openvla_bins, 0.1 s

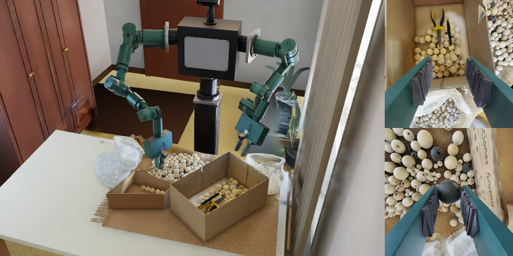R -166 183 1874, 0 88 48, -63 37 -68, 26. L 225 108 1740, -40 87 29, -55 -48 69, 40. Camera 1335, 0 -83 -56

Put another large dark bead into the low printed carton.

126 128 119 122 141 130 0 128 128 128 128 128 128 128
